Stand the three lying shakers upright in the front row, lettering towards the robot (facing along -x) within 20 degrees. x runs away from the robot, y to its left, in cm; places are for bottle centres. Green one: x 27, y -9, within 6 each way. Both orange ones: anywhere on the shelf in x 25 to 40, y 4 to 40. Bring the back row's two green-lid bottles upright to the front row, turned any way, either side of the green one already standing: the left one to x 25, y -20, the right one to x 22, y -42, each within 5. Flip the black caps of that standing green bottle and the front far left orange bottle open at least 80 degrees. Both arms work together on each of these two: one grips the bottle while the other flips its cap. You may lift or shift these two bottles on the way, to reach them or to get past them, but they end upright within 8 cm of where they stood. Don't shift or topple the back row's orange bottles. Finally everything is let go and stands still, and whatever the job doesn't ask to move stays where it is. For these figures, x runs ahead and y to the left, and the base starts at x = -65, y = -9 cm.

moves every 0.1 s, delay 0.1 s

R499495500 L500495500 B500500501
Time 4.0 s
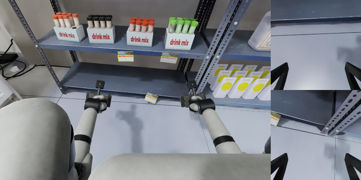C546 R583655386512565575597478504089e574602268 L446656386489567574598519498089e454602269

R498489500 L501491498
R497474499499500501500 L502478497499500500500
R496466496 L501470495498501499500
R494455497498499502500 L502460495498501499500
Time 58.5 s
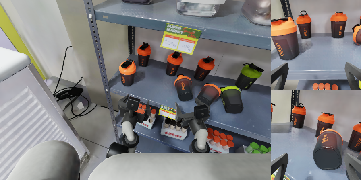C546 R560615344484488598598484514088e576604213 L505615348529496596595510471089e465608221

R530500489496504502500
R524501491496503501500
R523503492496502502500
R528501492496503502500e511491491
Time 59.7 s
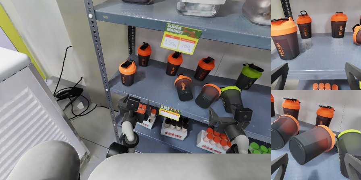C546 R594616337498502600600491502088e581598205 L505615348529496596595510471089e465608221

R536498493493503502500
R520500496496501502500
R520499496495501502500
R527498496493502503500
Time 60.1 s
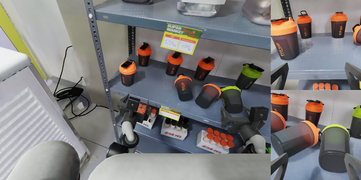C546 R606615335502510600600493499088e581597204 L505615348529496596595510471089e465608221

R536494495493503501500e495503505
R518498499496501502500e491506506
R521495500496502503500
R530491501494502503500
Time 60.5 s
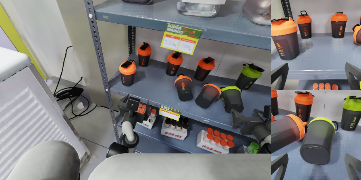C546 R617615333504519598600495497088e581598205 L505615348529496596595510471089e465608221

R529490501495502501500
R520492507496500502500e503506517
R522492510495500503500e505507522
R527489516496502502500
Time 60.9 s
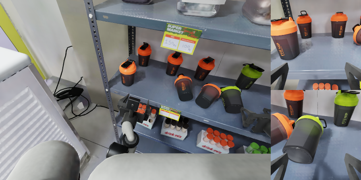C546 R628612337506528596600497495088e585598214 L505614351529496596595510472089e465608223

R523489521496501502500
R516492530496499502500
R514493535496499502500
R506495524
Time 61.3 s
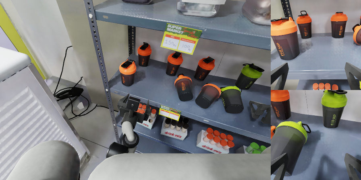C546 R637611347506534594600500493088e591599224 L505614351529496596595510472089e465608223

R509494524498500500500e512497524
R513500529497500500500
R514497533497499500500
R516492533497499499500
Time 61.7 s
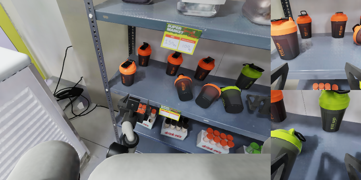C546 R641612357506538592600501493088e597597236 L505614351529496596595510472089e465608223

R518494534496499499500
R517495533496498500500
R512492524
R511492519498499499500
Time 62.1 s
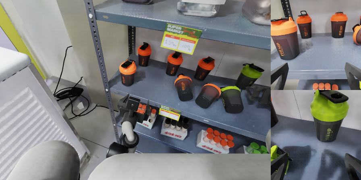C546 R648611368505542590600501494088e604592248 L505614351529496596595510472089e465608223

R509496518497499499500
R509496517
R508493515498499499500
R506495512
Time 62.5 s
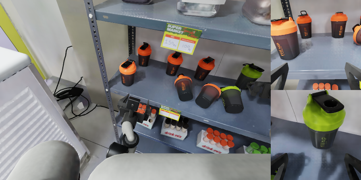C546 R652612374505546589600500495088e607588254 L505614351529496596595510472089e465608223

R505494510
R503496506
R502496506499499500500
R503497508
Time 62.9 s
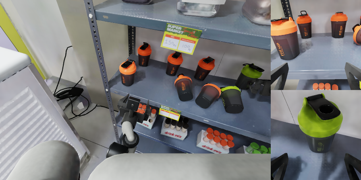C546 R653612376504547588600501495088e608586258 L505614351529496596595510472089e465608223

R504495508
R504494508499499499500
R502495506
R501495503
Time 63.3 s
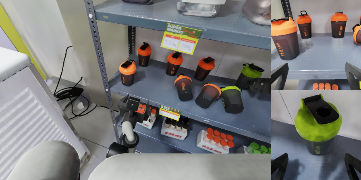C546 R655612378504548587600500495088e609584260 L505614351529496596595510472089e465608223

R500496502
R500497501
R500497501
R500498501
R500498501
R499498501
R500498501
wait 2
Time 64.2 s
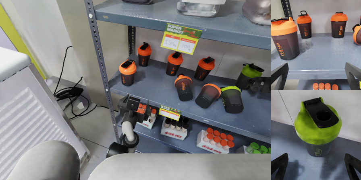C546 R655611379504548587600500496088e609583261 L505614351529496596595510472089e465608223

hold
hold
R500501503
R500503506
R501506515
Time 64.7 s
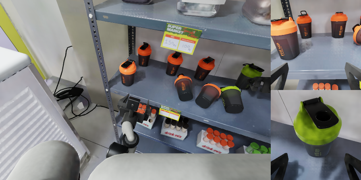C546 R655612380504549587600499496088e609582263 L505614351529496596595510472089e465608223

R503507522
R501509527
R501508530
R499506527
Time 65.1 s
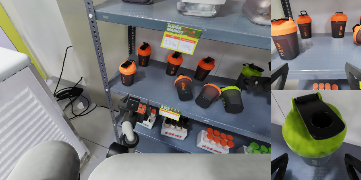C546 R657618389504550587600499496088e608578273 L505614351529496596595510472089e465608223

R497502523
R498498516
R497498510
R497498506501500501474
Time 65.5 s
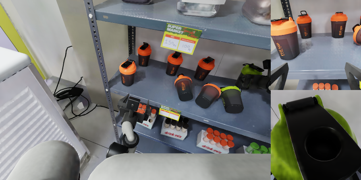C546 R657619394504549587600499495088e605574282 L505614351529496596595510472089e465608223

R497500503500500501474
R497500501500500500486
R497500501500500500486
R498500501500500500486
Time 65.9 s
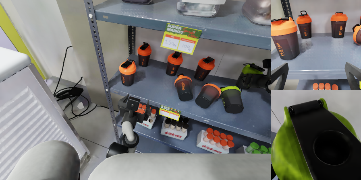C546 R657619395504548587600499496078e605573282 L505614351529496596595510472089e465608223

R499497499
R499494497
R498486488501501500490
R501479478501504500490
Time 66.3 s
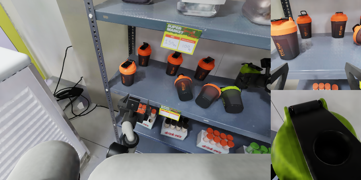C546 R654617395502548588600500497078e606576278 L505614351529496596595510472089e465608223

R501482469500506499490
R497490464500506499490
R494496464500506499490
R494501463499507500490
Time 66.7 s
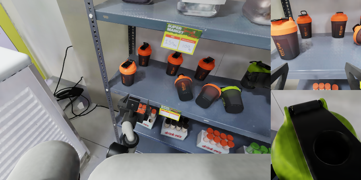C546 R653610382510546588599499489078e607584263 L505614351529496596595510472089e465608223

R493500463499507500490
R492499463500507500490
R494503474499505501490
R494504474499506501490
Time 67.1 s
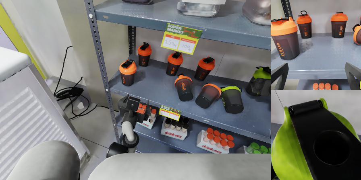C546 R651609369518547586598498481078e604591251 L505614351529496596595510472089e465608223

R494500468500507501490
R493498463500508500490
R495504473499506501490
R494505473499505501490
